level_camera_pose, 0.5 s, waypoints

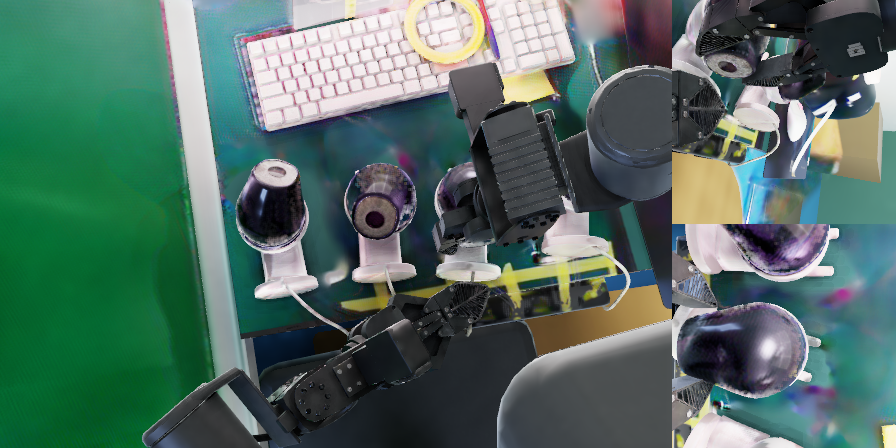R 172 749 118, 6 99 -9, 98 -4 20, 62. L 158 734 48, 80 39 45, 49 0 -87, 0. Camera 832, 0 98 17, 100 0 0
R543687280506599491598496520062 L540683262580539545549500413000

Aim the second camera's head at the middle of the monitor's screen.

R544684280507599492598495521078 L536683262580539545549500413000
